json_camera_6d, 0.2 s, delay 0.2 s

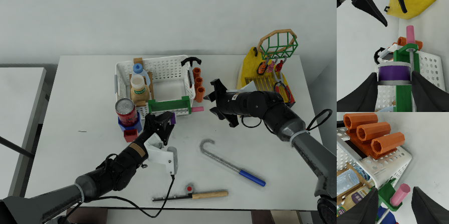R 128 -27 774, -40 -3 92, 44 87 22, 35. L 1 25 733, 58 -57 58, 8 75 65, 36. Camera 854, -3 -44 -90
{"right": {"position": [0.128, -0.027, 0.774], "rotation": [0.807, -0.487, 0.335, 0.436, 0.873, 0.219], "gripper": 0.035}, "left": {"position": [0.001, 0.025, 0.733], "rotation": [0.810, 0.330, -0.485, 0.085, 0.752, 0.653], "gripper": 0.036}}

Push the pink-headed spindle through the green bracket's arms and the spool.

{"right": {"position": [0.121, -0.012, 0.781], "rotation": [0.844, -0.272, 0.463, 0.244, 0.962, 0.121], "gripper": 0.035}, "left": {"position": [0.021, 0.027, 0.756], "rotation": [0.817, 0.320, -0.480, 0.089, 0.752, 0.653], "gripper": 0.025}}
